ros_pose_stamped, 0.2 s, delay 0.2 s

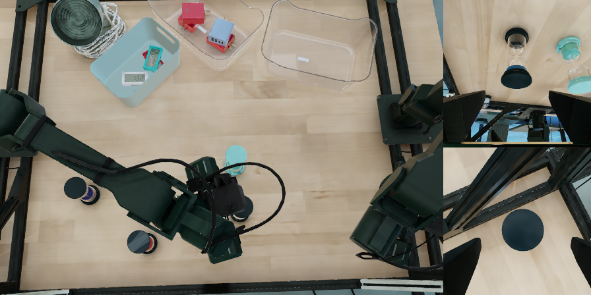R -255 -363 136, -20 -41 -89, -91 42 1, 79. L -212 -37 135, 14 -59 -79, 97 24 -1, 79. Camera -308 -4 909, 27 -2 -96, -4 -100 1
right_pose: {position: {x: -0.2548, y: -0.3634, z: 0.1357}, orientation: {x: 0.526, y: -0.819, z: 0.121, w: 0.197}}
right_gripper: {position: 0.0790}
left_pose: {position: {x: -0.2122, y: -0.0369, z: 0.1355}, orientation: {x: 0.582, y: 0.747, z: -0.201, w: 0.252}}
left_gripper: {position: 0.0795}

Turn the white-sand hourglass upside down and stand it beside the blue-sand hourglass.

right_pose: {position: {x: -0.2562, y: -0.3676, z: 0.1358}, orientation: {x: 0.535, y: -0.810, z: 0.132, w: 0.200}}
right_gripper: {position: 0.0798}
left_gripper: {position: 0.0798}
